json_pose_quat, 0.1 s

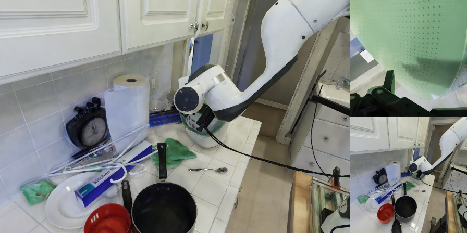R 613 -191 209, 27 -86 -44, 27 51 -82, 83. Camera 318 545 592, 40 -76 -51, -86 -50 7
{"arm": {"position": [0.613, -0.191, 0.209], "rotation": [0.188, 0.052, 0.847, -0.494], "gripper": 0.083}}

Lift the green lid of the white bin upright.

{"arm": {"position": [0.610, -0.192, 0.211], "rotation": [0.189, 0.052, 0.848, -0.493]}}
